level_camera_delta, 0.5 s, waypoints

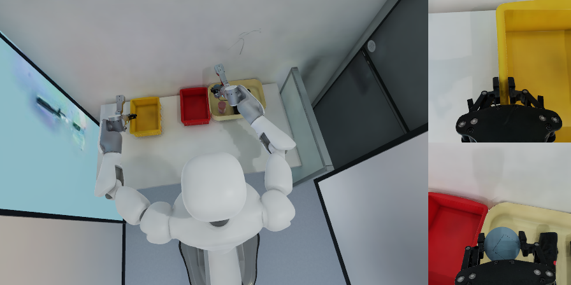R 6 1052 772, -29 67 68, 92 0 39, 49. L -524 1153 647, -9 77 63, 99 1 13, 12. Camera 1242, -1 93 38, 100 1 0

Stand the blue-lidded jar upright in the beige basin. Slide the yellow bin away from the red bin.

R522544523500512500458 L432497468501496499488
